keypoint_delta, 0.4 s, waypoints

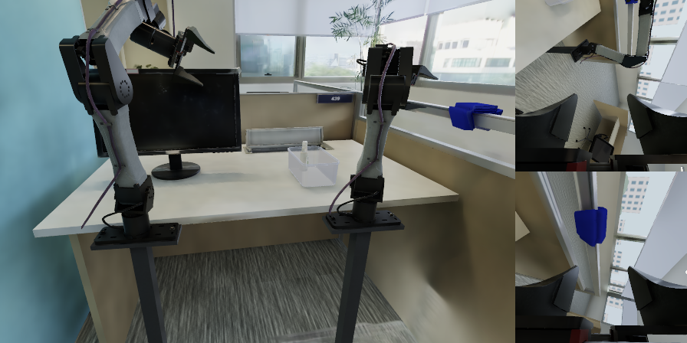R 553 80 939, 95 24 20, 24 -97 3, 86. L -143 1 791, 89 43 15, 45 -88 -15, 86. Camera 428, 0 35 93, 100 0 0

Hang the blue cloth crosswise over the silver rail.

R499510499497509489504502496 L500500498502498499497506495
